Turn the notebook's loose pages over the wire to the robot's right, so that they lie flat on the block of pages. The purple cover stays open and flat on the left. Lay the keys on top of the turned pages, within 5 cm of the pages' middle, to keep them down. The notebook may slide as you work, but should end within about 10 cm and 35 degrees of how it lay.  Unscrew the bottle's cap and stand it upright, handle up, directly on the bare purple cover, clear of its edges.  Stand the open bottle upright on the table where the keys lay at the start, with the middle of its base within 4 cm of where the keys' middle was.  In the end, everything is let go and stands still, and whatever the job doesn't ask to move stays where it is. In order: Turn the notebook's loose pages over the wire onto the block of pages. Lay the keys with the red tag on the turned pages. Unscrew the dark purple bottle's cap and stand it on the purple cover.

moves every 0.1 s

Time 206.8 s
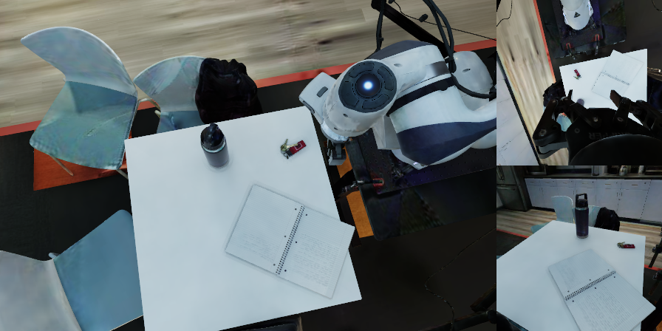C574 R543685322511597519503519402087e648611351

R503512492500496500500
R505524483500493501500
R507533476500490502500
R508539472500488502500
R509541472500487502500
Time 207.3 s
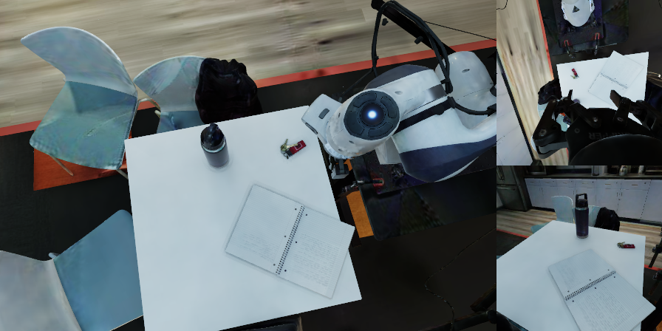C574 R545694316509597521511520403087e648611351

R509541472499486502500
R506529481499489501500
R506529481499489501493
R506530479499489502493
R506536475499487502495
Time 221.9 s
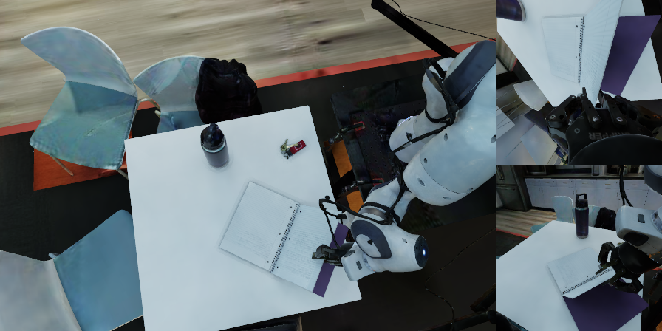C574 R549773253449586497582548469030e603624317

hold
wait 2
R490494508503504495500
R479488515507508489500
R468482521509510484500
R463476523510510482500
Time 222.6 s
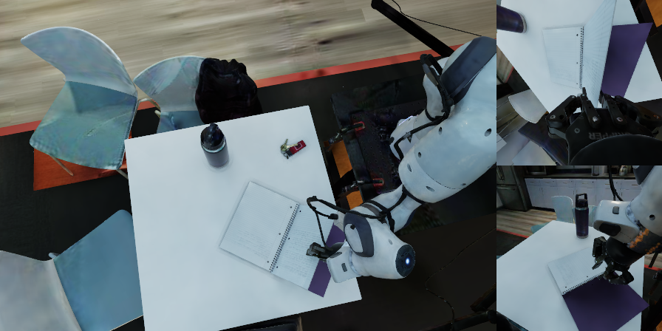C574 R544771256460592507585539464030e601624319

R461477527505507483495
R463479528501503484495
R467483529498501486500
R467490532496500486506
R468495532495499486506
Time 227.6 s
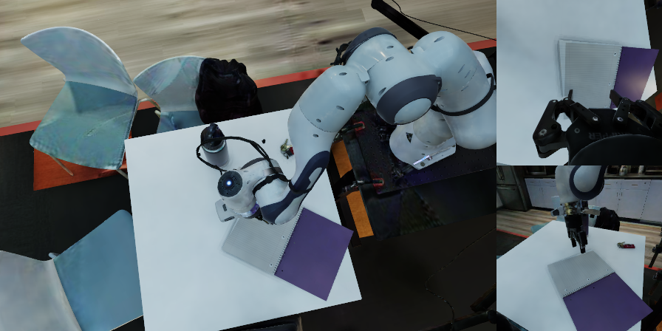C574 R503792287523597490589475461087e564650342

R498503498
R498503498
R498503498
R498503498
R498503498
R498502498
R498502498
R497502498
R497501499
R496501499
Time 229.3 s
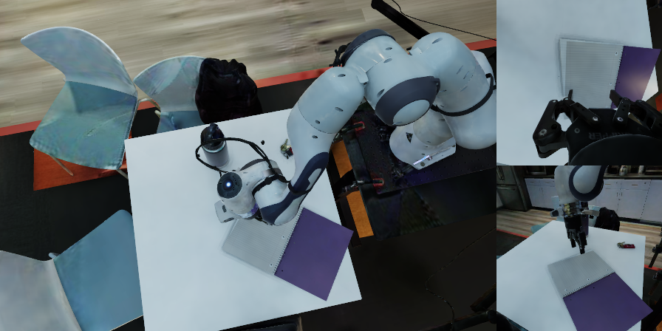C574 R502792286522597490589476461087e564651342

R516497525502506502500
R522495535502507502500
R530491543502509503492
R534486547502509504492
R537484549503510504493
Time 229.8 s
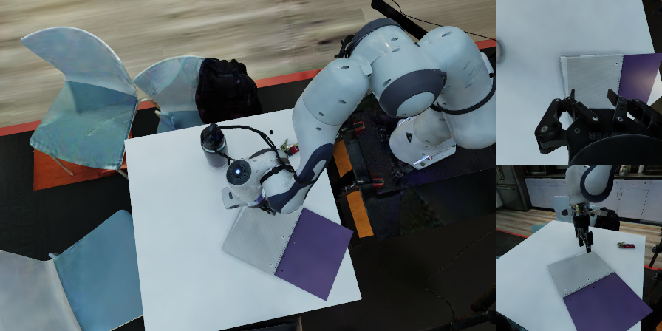C574 R507794297519598491586479453078e566646345

R532484537502508503500
R533484536502508504494
R533485537502509504495
R536487543503510505500
R531488535502508503500
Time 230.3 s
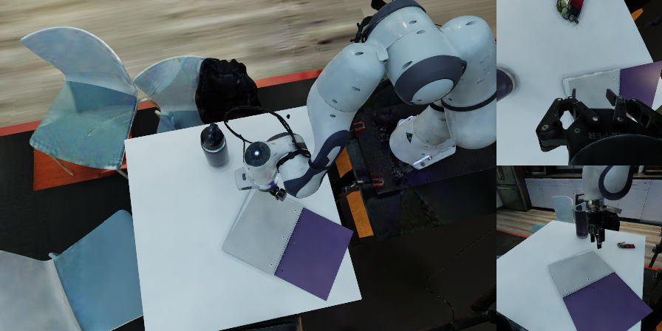C574 R514793310515599493581484444073e572639348

R532488536502508503495
R532488537502509504495
R535490542502509504500
R530490534501507503500
R531491535501507503500
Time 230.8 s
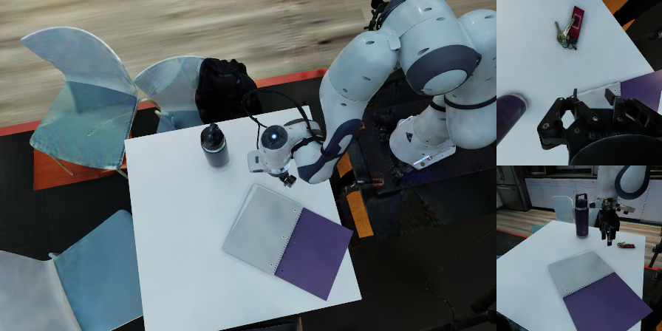C574 R522792322511599494576487437068e576634351

R531492537501507504500
R534493542502508504500
R530493533501506503500
R530494534502506503493
R530495535502506504493
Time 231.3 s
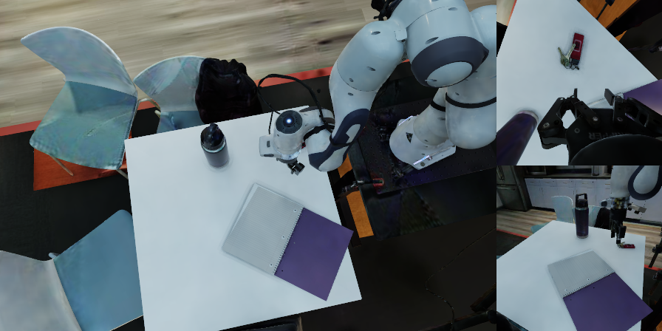C574 R529793335508600495571491431064e579631354

R533498540502507504494
R529497531502506503500
R529498532501507503500
R529498533502507504500
R530499535502507504500
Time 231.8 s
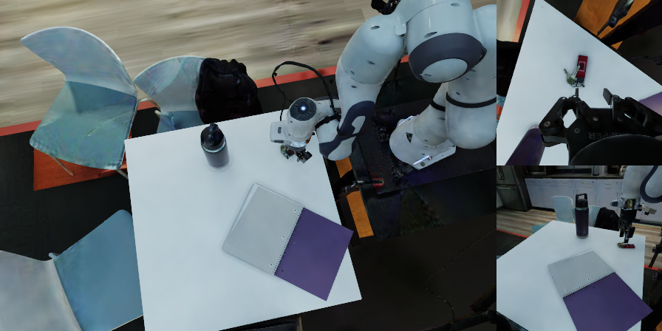C574 R536796347505600498566495425061e580630356

R528498529501506503500
R524502522501506503493
R519505515500505503493
R517508512500504503495
R515510509500504502500
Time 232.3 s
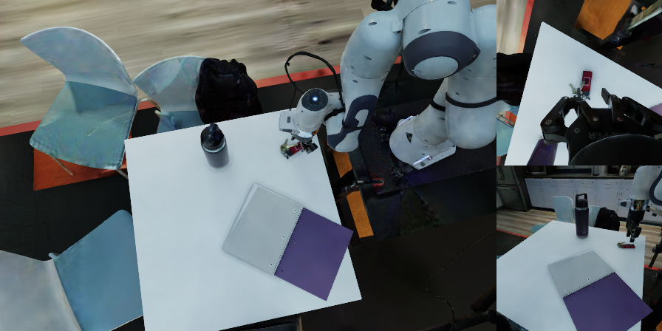C574 R542798356502600499562498421054e579631358

R514510507500503501500
R512509505500503501500
R511507504
R510506504500502502500
R510506504500502502500
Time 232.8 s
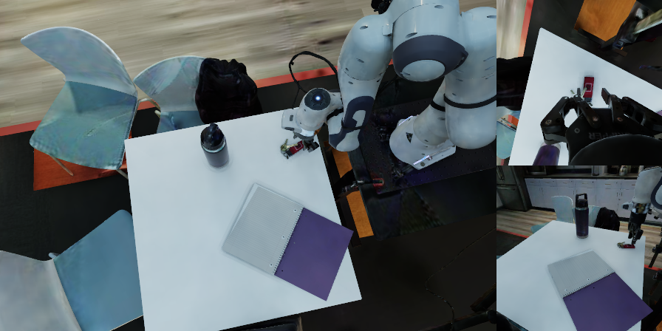C574 R543802359501600500560499420054e577634359

R510505503
R509503501
R508501500
R507499499
R506498499
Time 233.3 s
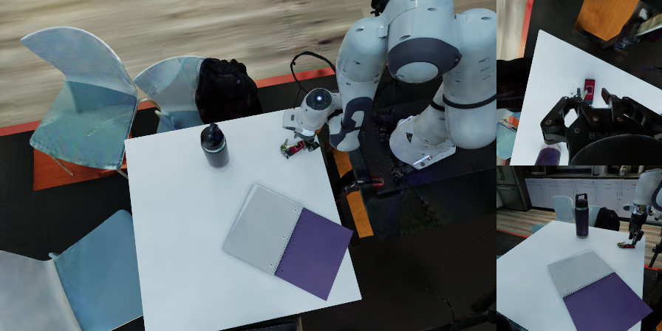C574 R544804360501600500559499419054e575635359

R506498499
R507498499
R506498499
R504498500
R501498500
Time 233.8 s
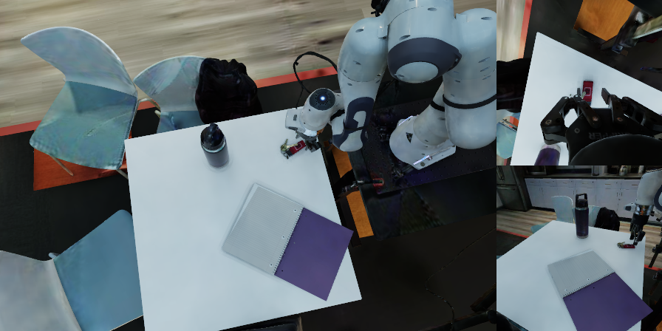C574 R546804359500600499559499419054e575635359

R500498500
R499498500
R499498500
R499498500
R499498500
R499498500
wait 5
R501507501500501499494
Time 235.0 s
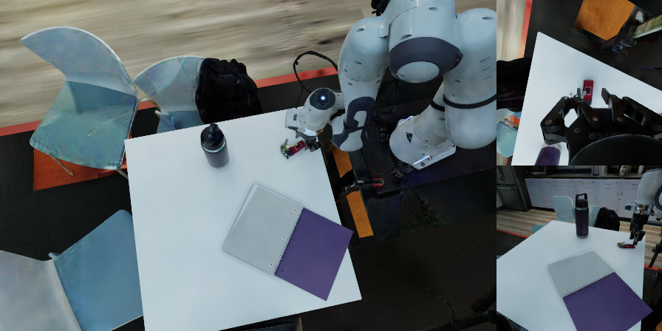C574 R546803359500600499559500419053e575635359

R500513501500501499494
R500518502
R499521502
R497522502
R494523502
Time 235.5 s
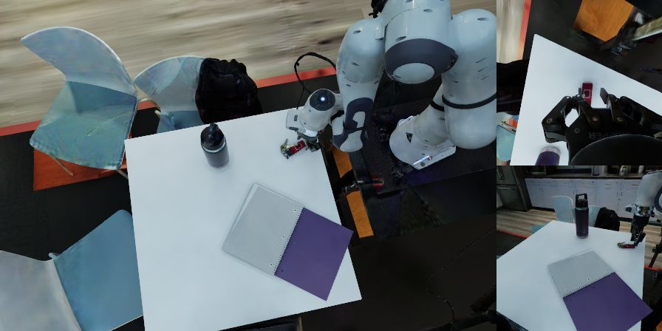C574 R547805359501600499558499419048e574637359

R493523502
R493523502
R494520501
R494517501
R494514501501500501494
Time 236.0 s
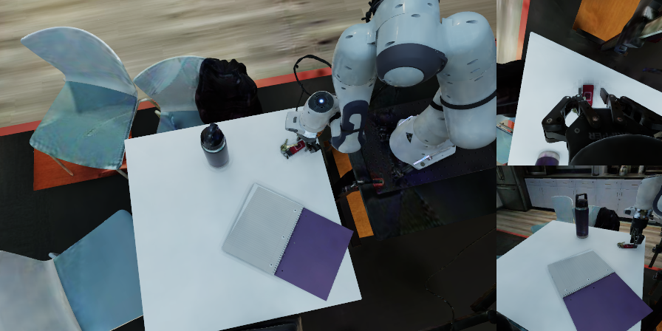C574 R547809359501600499558499419047e571640359

R494513502501500501494
R494511502501500501493
R495510501
R496508501
R498505501
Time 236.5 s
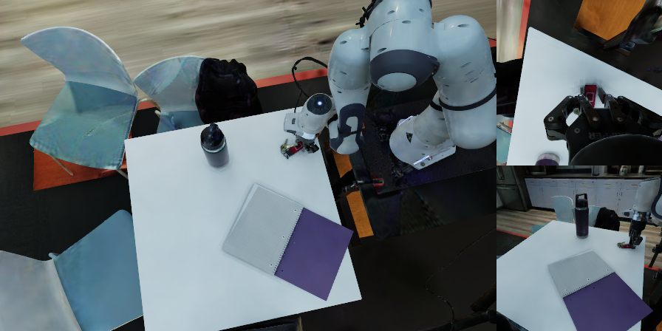C574 R546811360500600500558500419039e569643358

R499502501500501500461
R500499501500501500461
R500498500500500500464
R502498499500500500473
R502498499500500500473
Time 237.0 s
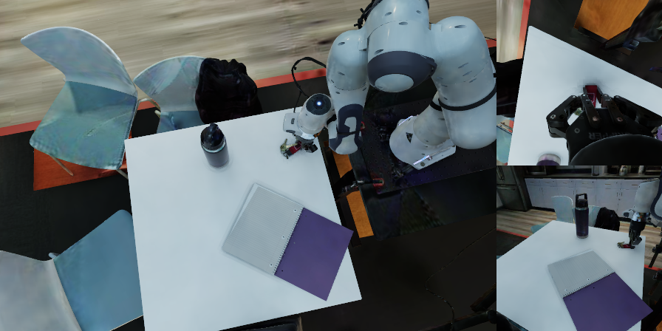C574 R545812360500600500558500418027e568644358

R502498499500500500473
R502498499
R502498499
R502498499
R502498499
R502498499
R502498499
R502498499
R501498500
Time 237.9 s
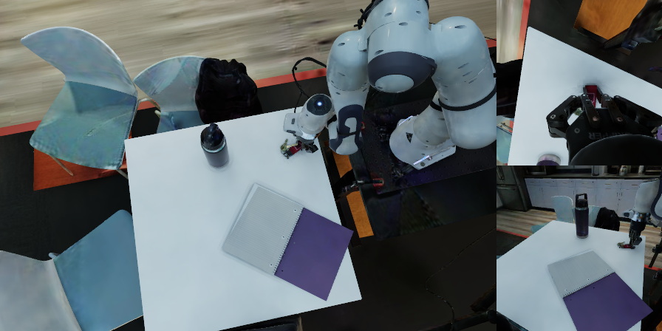C574 R545812360500600500558500418027e568644358

hold
hold
hold
R499498500
R499498500
hold
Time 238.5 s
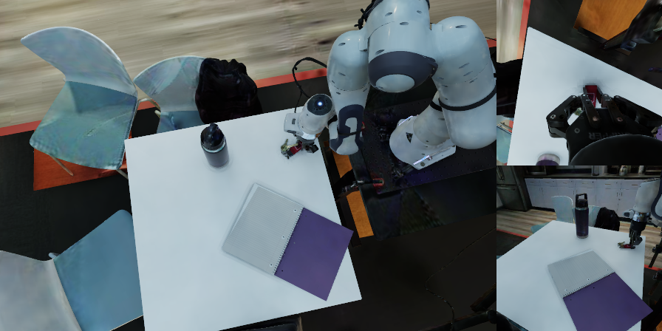C574 R546812360500600500558500419027e568643358

hold
hold
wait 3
R499486499
R499470498
R493459481500506499490
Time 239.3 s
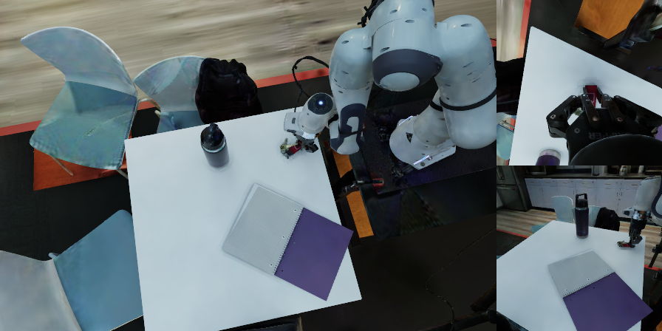C574 R545809359499600500558501418027e571641357

R489453465500512499490
R487463454500515499490
R487476449500516498490
R488488449500517498490
R491497462500514498490
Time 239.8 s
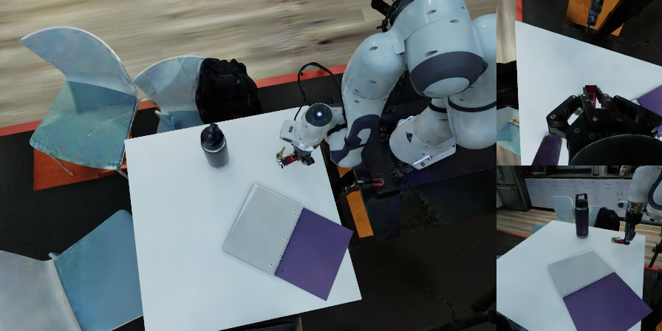C574 R540797343498600499545500411027e579631348

R488501465500514498490
R484503464501515498490
R480503459501517498490
R481504464501514498490
R481505463501514498490
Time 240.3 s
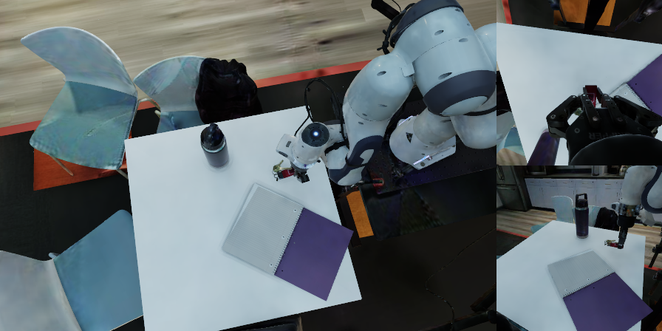C574 R537796328499600499530499405027e581631339

R480507464501515498490
R478508461501517498490
R480510468501514498490
R480511466501514498490
R479512465502515498490
